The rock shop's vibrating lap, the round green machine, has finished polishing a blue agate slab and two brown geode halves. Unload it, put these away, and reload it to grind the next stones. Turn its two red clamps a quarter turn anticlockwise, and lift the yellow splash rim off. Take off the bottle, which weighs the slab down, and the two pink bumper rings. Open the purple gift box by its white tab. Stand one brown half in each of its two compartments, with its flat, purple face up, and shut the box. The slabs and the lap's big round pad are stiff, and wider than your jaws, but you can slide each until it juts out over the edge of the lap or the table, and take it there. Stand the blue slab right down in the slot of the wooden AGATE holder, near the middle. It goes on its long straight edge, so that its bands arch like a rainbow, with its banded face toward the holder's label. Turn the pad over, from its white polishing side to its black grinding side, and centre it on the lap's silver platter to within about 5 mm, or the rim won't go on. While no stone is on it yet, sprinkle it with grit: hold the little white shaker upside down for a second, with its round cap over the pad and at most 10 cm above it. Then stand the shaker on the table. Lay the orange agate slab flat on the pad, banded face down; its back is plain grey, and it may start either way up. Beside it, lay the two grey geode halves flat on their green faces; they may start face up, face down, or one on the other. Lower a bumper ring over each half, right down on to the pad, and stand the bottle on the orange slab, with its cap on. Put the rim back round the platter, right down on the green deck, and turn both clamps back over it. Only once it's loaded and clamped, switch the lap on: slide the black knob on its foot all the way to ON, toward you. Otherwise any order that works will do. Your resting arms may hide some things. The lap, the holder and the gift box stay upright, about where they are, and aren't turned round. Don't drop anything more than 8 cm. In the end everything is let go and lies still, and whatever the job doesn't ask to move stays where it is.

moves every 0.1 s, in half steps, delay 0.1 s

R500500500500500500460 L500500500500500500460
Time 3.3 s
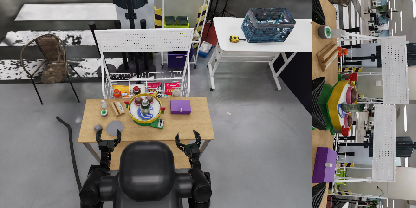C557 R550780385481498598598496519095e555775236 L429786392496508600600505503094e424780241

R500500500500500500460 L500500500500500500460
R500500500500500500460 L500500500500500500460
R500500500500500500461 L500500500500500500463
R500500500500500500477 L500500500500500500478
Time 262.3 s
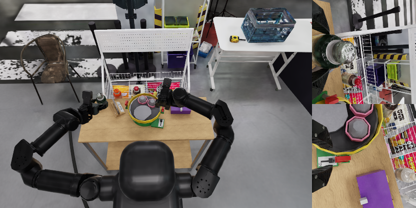C557 R514778420498596526598508479036e583708353 L414767429514558580599499483067e365715304

R506492508500494502500e502512500 L553474479
R505494510500496504500 L571468476
R506494508 L551474485
R506496506500498502500 L551478489
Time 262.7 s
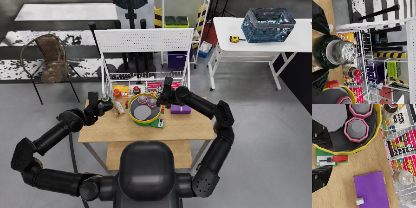C557 R515776421495596526598509483036e584709353 L424763424514558580599500483067e366714306

R504496506 L559482487
R506496508498498502500 L577480484
R504496506 L553486489
R500496504 L552494493
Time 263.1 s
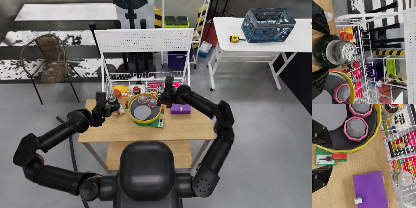C557 R517776422494597525598510485036e584709353 L436760421514558580599500483067e368712311

R496496502500498500500 L562498496
R498496504 L579500490e525476552
R498496504 L552500495e520480535
L550504501
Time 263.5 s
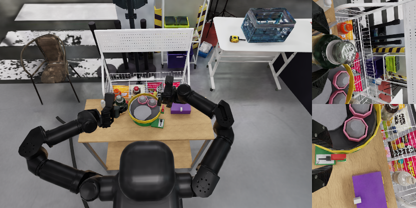C557 R517776422494597525598510486036e584709353 L448760420514558580599499483067e372709319

L560510505
L574518502
L548512503
L548512505
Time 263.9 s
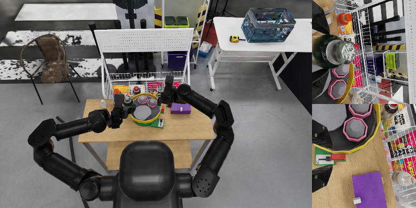C557 R516776423494597525598510486036e584709353 L461762420514558581598500483067e378708328

L558514509
L572518506
L546512507
L536516506
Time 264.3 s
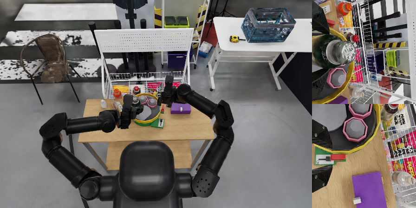C557 R516776423494597525598510486036e584709353 L472765421514558581598500482067e385708337

L534522508
L536524504
L526522503
L516512503
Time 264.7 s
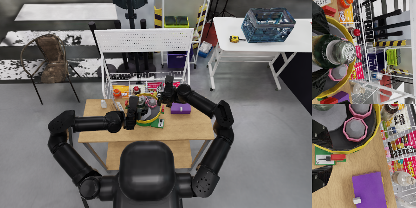C557 R516776423494597525598510486036e584709353 L479769421514557581598500483067e391710342

L506514502
L500516504
L500520502
L502516502
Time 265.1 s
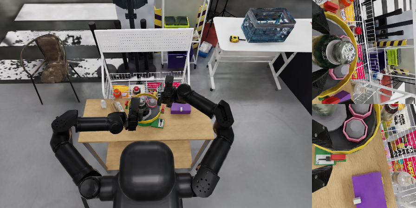C557 R516776423494597525598510486036e584709353 L480772422514558581599500483067e392711344

L502514502
L500514502
L500514502
L502508502
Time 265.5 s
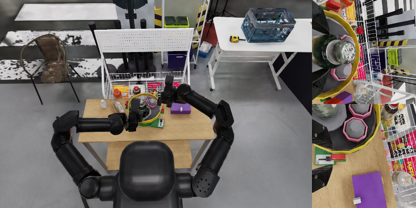C557 R516776423494597525598510486036e584709353 L480775422514557581599500483067e393713344

L502502502
hold
hold
L502502502500500500521
L502502500500500500521
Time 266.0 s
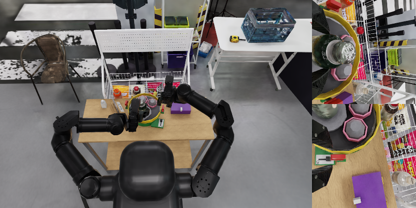C557 R516776423494597525598510486036e584709353 L481776422514557581599500483068e393713344

L497486478500500500518
L493470454498500500508
L489462441496500500500
L490462437496502502500
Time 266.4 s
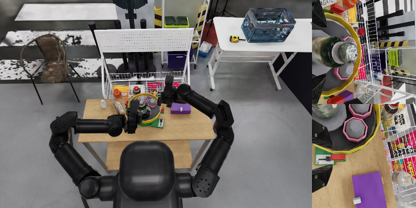C557 R516776423494597525598510486036e584709353 L479772416513558580599499484088e390712342

L490466437496502502500
L472478464482500503500
L455494487470500506500
L442486529472496506500
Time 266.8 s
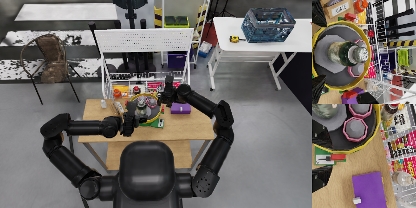C557 R516776423494597525598510486036e584709353 L475768406513568573599500483088e386707337

L441492545472496506500
L455490544484496503500
L457496544482496503500
L453504543474498505500
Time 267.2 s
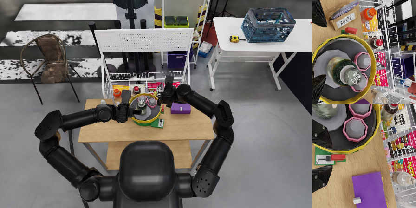C557 R516776423494597525598510486036e584709353 L465768412509580559599500484088e386701335

L455496548482496505500
R500518506500498500500 L461504546480496505500
R497534512 L465514544476498505500
R499540510500498500500 L463508548480496505500
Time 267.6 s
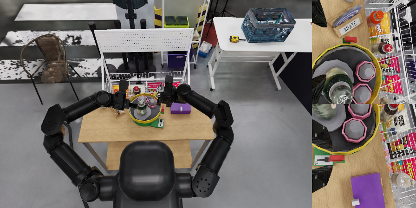C557 R516777424493596525599510487036e583710354 L458769420507590544599500484088e392698340

R500532508e496526506 L472512538484496503500
R502526506e496526504 L482516531486496503500
R500524502 L487518523488496503500
R500518502 L491512520492498502500
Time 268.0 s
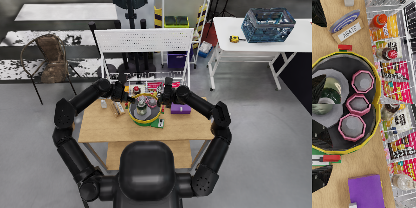C557 R516783425493596526599511488036e582714355 L454771427504594534599501486088e402697347

R500514502 L491510514492498502500
R500514502 L491510512494498502500
R502514502 L493510512494498502500
R502514502 L491512512494500502500
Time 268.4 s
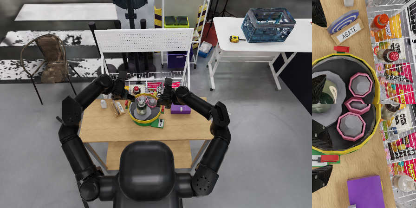C557 R515785426493596526599511488036e581715355 L453773430502596529599502487088e408697350

R502514502 L495510512494500500500
R502512500 L494506508
R502508498 L496504502
R502504498 L498504498
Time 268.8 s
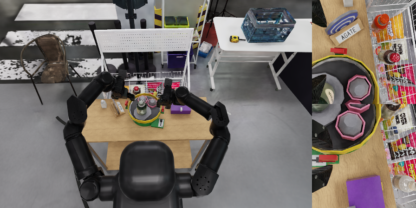C557 R515787426493596526599511488036e581716355 L452774432502596526599501487088e413698352

L498504498
L498504498
L498502498
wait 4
R500500500500500498474 L500500500500500500460
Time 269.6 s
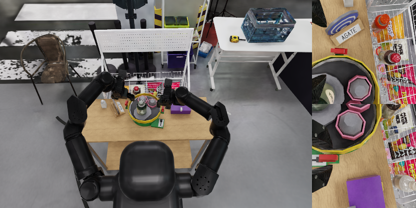C557 R515787426493596525599511488036e581716355 L452775432502597526599501487088e413699352

R500500500500500498474 L500500500500500500460
R498500500500498500480 L500500500500500500460
R498498500500500500493 L500500500500500500471
L500500500500500500485
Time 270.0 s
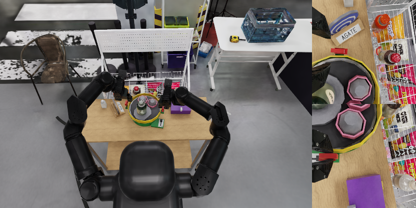C557 R516788426494597525599509488011e581716355 L452775432502597526599501487047e413699352

L500500500500500500493
hold
hold
hold
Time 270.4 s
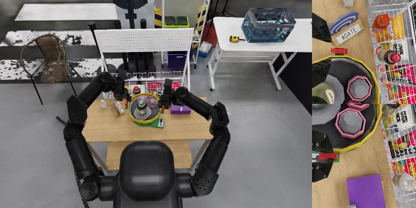C557 R516788426494597525599509487011e581716355 L452775432502597526599501487037e413699352

hold
R496500502497536510500
R496500502495572520500
R496500496495580524500
R496500494497580524500e510550493
R494500494495582524500e496556498
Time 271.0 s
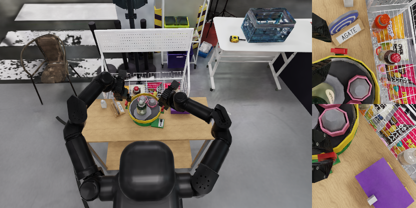C557 R516787427494597526578520441013e584720354 L452775432502597526599501487036e413699353

R492500494495582526500
R492502496495574522506 L500520506
R492502496495562518500 L499534512
R490502497497550514500 L501536512
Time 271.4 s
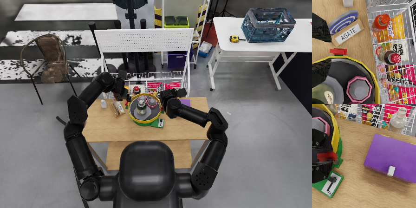C557 R517787427494597525527526407014e581728355 L451777433502597526599502487036e413700353

R490502497497538510500e471522508 L501526510
R490502497498528508500e476520507 L502520508
R492502500500522508500 L504518506500500500500
R496500500500520506500 L504514506
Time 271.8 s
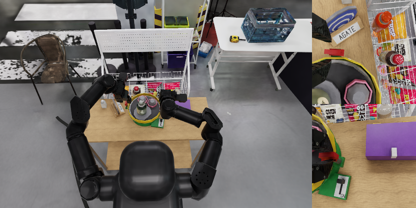C557 R516787426494596526499526403013e575731356 L451783434502597525599502487036e415703354

R498500500498520506500 L502514506
R498502500498518506500 L502514508
R500502500498518506500 L502514506
R500502500498516504500 L502510504
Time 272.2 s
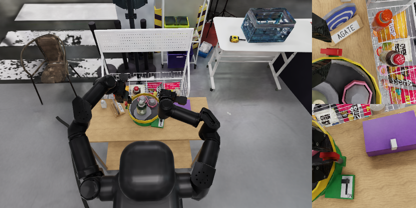C557 R515787426493596526484524404013e572732357 L451786435502597525599502486036e416704355

R500502500500508502500 L500504504
hold
hold
hold
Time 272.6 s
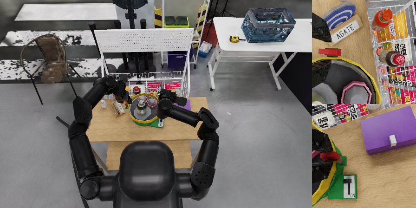C557 R515787426493596526478524405013e571733358 L451787436502597526599501487036e416705355

hold
R500502500500500500518 L502500500500502500472
R500502500500500500518 L502500500500500500472
R503472490498498500514 L500500500500500500480
R505442482498498500506 L500500500500500500494
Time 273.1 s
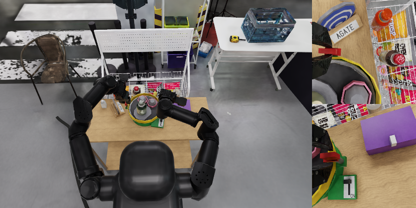C557 R515787426493596525479524405027e571732358 L452787436502597526599502486012e416705355

R508450492
R509470490508486494500
R511478481515472491500
R511480481517466491500
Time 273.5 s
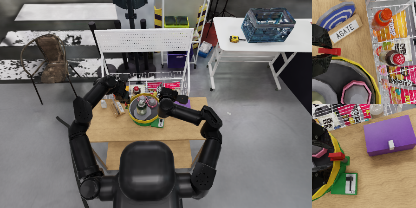C557 R516778423493596529487528405030e575727357 L452787436502597526599501486010e416705355

R511490483517466491500
R511498485517466491500
R509502482515466491500
R507506484515466491500
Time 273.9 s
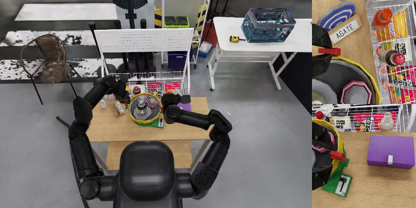C557 R518776420491592539513540409030e586728352 L452787436502597526599501486010e416705355

R507508488517466491500
R509512488517466489500e546500469
R509514488515468489500e544498466
R507514488515468491500
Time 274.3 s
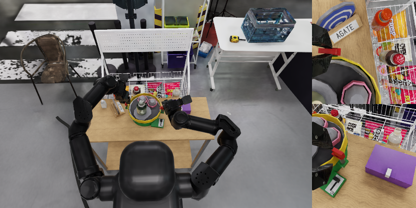C557 R519777419486587548538549421030e596729345 L452787436502597526599501486010e416705355

R507516490515466491500
R509520490515466489500
R508518492515468491500
R509520490515468491500
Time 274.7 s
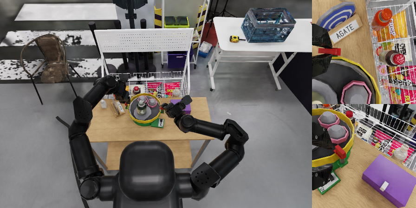C557 R519779417479582554559554440030e604729338 L452787436502597526599501486010e416705355

R510520493515468489500
R509522490515468489500
R510520495515468491500
R514520499515470491500
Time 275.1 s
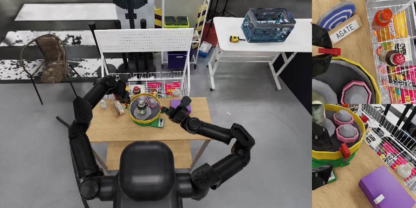C557 R518782415470577557575556465030e610728332 L452787436502597526599501486010e416705355

R514520501517470489500e518506473
R512522499517468489500e515508477
R514522499515470491500
R516520503515472491500
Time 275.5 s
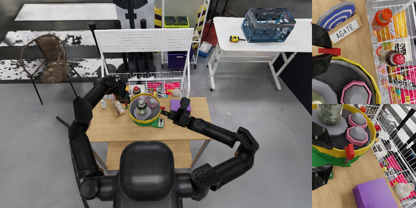C557 R518786414460571557584553493030e613728327 L452787436502597526599501486010e416705355

R514522501515470489500
R514522501515470489500
R514522501515470489500
R516522501515470489500
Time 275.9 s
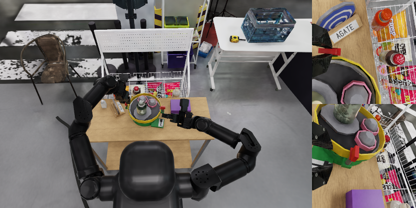C557 R519789413451568555586546520030e615728325 L452787436502597526599501486010e416705355

R516520503517470491500
R514520503517470491500
R514522501515470489500
R512520501515470489500 L500500500501536510500
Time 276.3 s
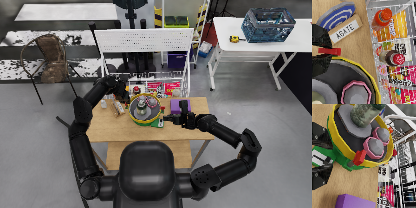C557 R519793412442565550580536547030e615727324 L452787436502597526599501486010e417704355

R510518501515470491500 L500500500501574520500
R508520500517468491500 L500496500501584524500
R510520501517468491500e498514500 L500496500503592524500
R508520500515470491500e496514502 L500496500502598528500
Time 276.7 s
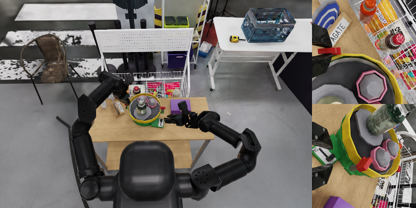C557 R520797411435563542567524570030e615727324 L452787436503597525583512446011e421701355

R508522500515470491500 L500496500502602528500
R506518500515472491500 L498496498503590526500
R508520500512476493500 L496496498503572520506
R506514500510482495500 L496498500501554514500
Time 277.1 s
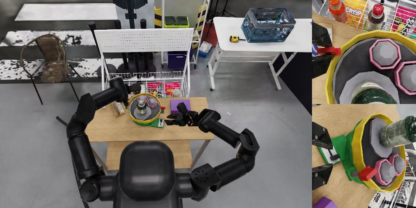C557 R520800410430563533550511586030e614729325 L452787435502597525529523407013e418693352

R508516500508482494500 L496498502501554514500e476494491
R506516500510476493500 L496498502503562516500e474496491
R508514502510482493500 L498498502503552512500
R508508504506494498500 L498498502502524506500
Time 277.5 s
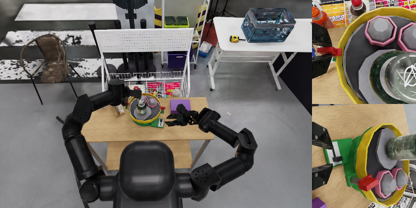C557 R521803410428564526536502593030e613730327 L452787435502597525486525404013e414691350

R506502504 L498498504
R508504502 L498498504
R508504504 L498498504
R508504504 L498498504
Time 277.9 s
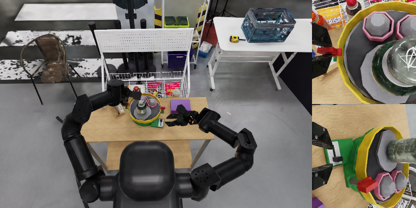C557 R520803410427563526534500594030e613731327 L452787435502597525480525405013e413691350

R508502504 L498498504
R504502502 L498498504
L498498504
L498498504
L498498504
L498498504
R487514509498500498500 L498496504502502502514
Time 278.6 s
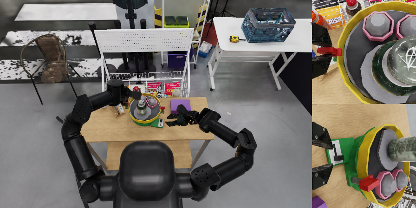C557 R521803410428564526534500594030e612731327 L452787435502597525480525405013e413691350

R473530516 L498496504502502502513
R459536516 L500498502500500500510
R463536514 L502498500
R468528504
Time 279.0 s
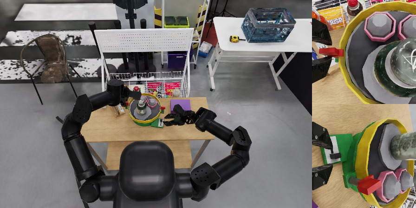C557 R516809413428565526534500594030e609733331 L451787435502597525480525405025e413691350

R474520495 L504498498
R483510483 L502472492
R487502473 L501446486
R490500467 L485442483504488492500
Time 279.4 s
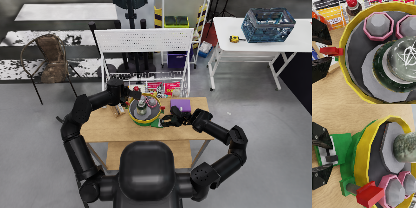C557 R512812412429565527535500594030e607735333 L452784434502597525479525405025e412689349

R492500467 L469456476505478484500
R490500465 L461476476503474482500
R490500463 L465486480505472480500
R491500475 L463494480505472480500
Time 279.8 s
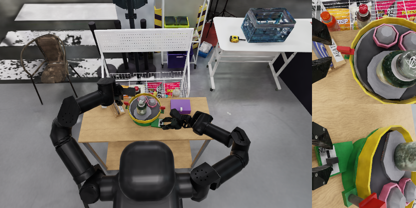C557 R512812407429565527535500594030e609735331 L446776430508595529498529404025e403685342

R493500486 L461494480505472480500
R506490494 L463494480505472480500
R520478499 L463492480503472480500
R532456496 L469492482503476484500
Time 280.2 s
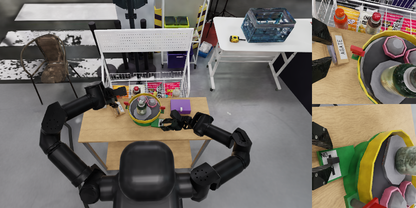C557 R513812405428565526535501594031e611734329 L437775426516592535523531408025e392687335

R535440488 L475494487505482486500
R531438486e526482463 L479496489503484488500
R517456489e515492475 L482498491500488492500
R507462490 L488496493502492494500
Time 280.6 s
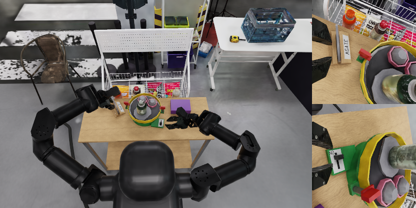C557 R521802404429565526535501594031e615730323 L432774424519590539538530413025e384690329

R505464490 L488496493502490494500
R504462496 L488498493502490494500
R502468494 L490496495502494494500
R500474494 L490498495500494496500
